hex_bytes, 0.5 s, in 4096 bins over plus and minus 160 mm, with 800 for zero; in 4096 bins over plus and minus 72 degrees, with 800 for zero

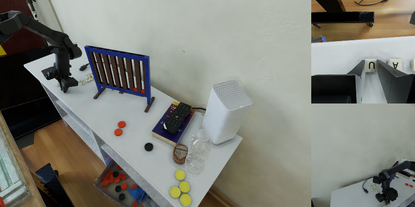R -461 553 671, -23 94 -25, -70 2 71, 15. Camera 567, -1 70 72, 100 1 0

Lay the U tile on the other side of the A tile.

8017FE7827F07EE815ABD
